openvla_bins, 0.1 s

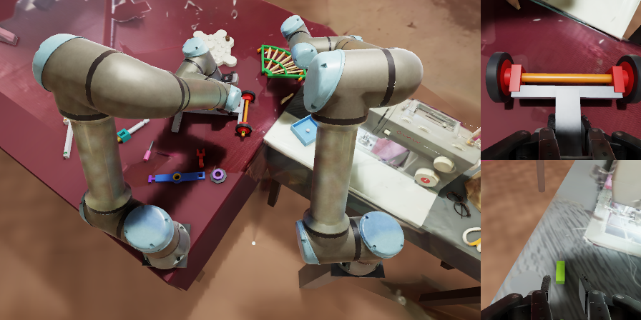R 351 -288 1171, 59 51 62, -25 85 -46, 35. L -39 -200 1168, 35 49 80, -11 87 -48, 29. Camera 975, -1 -47 -88

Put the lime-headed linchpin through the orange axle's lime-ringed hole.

129 128 129 128 128 129 103 128 128 128 128 128 128 1
